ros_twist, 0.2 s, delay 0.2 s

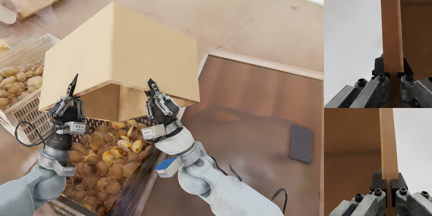R 608 -16 433, 54 41 74, -39 -65 65, 5. L 650 154 400, 60 -35 72, 30 -74 -61, 5. Camera 68 -26 926, 66 -4 -75, -6 -100 0

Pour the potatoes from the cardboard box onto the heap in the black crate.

right_twist: {linear: {x: 0.065, y: -0.061, z: 0.067}, angular: {x: 0.00, y: 0.76, z: 0.10}}
right_gripper: {position: 0.000}
left_twist: {linear: {x: 0.015, y: -0.059, z: 0.049}, angular: {x: 0.00, y: 0.74, z: 0.09}}
left_gripper: {position: 0.000}
